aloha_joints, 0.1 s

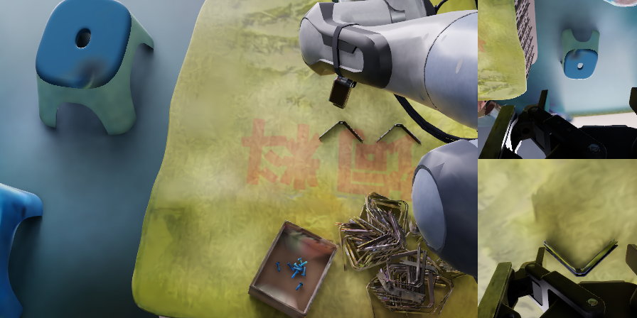R joints 14 45 -2 -90 3 134 -56, 677 -158 5, -2 0 -100, -91 41 2, 87. L joints 4 -63 7 -158 2 125 8, 349 361 394, 48 -1 -88, 1 100 -1, 88. Camera 70 3 950, 43 3 -90, 7 -100 0
[0.069, -1.094, 0.126, -2.760, 0.029, 2.176, 0.144, 1.00, 0.246, 0.783, -0.040, -1.574, 0.054, 2.345, -0.972, 0.99]

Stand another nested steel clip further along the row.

[0.069, -1.094, 0.126, -2.760, 0.029, 2.176, 0.144, 1.00, 0.248, 0.795, -0.041, -1.572, 0.054, 2.371, -0.970, 1.00]
